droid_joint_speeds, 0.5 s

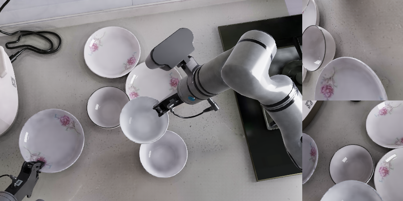R joints 56 110 -86 -89 -130 -106 194, 361 -30 133, 12 37 -92, 54 -80 -26, 4. L joints 20 -68 117 121 131 28 -94, 285 268 60, 59 -29 -75, -67 34 -66, 4. Camera 119 31 938, 31 -5 -95, -16 -99 0

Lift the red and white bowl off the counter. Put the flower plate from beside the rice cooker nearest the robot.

[0.38, 0.13, -0.18, 0.36, 0.00, 0.25, 0.13, 1.00, 0.12, 0.35, 0.53, -0.19, -0.21, -0.78, 0.36, 1.00]
